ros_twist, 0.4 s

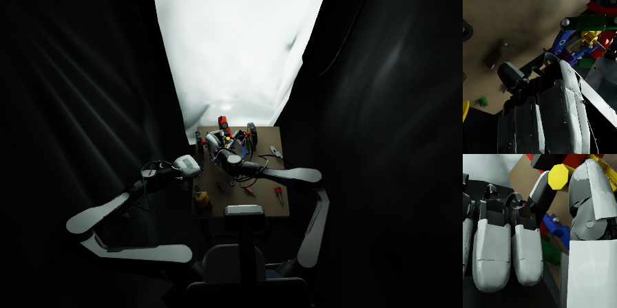R 561 48 111, 35 -27 -90, -54 -84 4, 15, tips 49 88 59, 51 48 65, 27 74 -2, 39 71 -18, 48 69 -36. L 360 201 101, -25 -36 -90, 78 -62 4, 38, tips 32 -111 65, 36 -39 73, 25 -74 9, 40 -72 -4, 57 -69 -15. Camera -100 38 1163, 49 -1 -87, 1 -100 1

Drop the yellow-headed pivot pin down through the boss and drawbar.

right_twist: {linear: {x: -0.003, y: 0.015, z: 0.002}, angular: {x: 0.00, y: -0.01, z: 0.00}}
right_gripper: {position: 0.000}
right_thumb: {thumb_x: 0.000, thumb_y: 0.000, thumb_z: 0.000}
right_index: {index_x: 0.000, index_y: 0.000, index_z: 0.000}
right_middle: {middle_x: 0.000, middle_y: 0.000, middle_z: 0.000}
right_ring: {ring_x: 0.000, ring_y: 0.000, ring_z: 0.000}
right_little: {little_x: 0.000, little_y: 0.000, little_z: 0.000}
left_twist: {linear: {x: 0.000, y: 0.000, z: 0.000}, angular: {x: 0.00, y: 0.00, z: 0.00}}
left_gripper: {position: 0.043}
left_thumb: {thumb_x: 0.000, thumb_y: 0.000, thumb_z: 0.000}
left_index: {index_x: 0.000, index_y: 0.000, index_z: 0.000}
left_middle: {middle_x: 0.000, middle_y: 0.000, middle_z: 0.000}
left_ring: {ring_x: 0.000, ring_y: 0.000, ring_z: 0.000}
left_little: {little_x: 0.000, little_y: 0.000, little_z: 0.000}
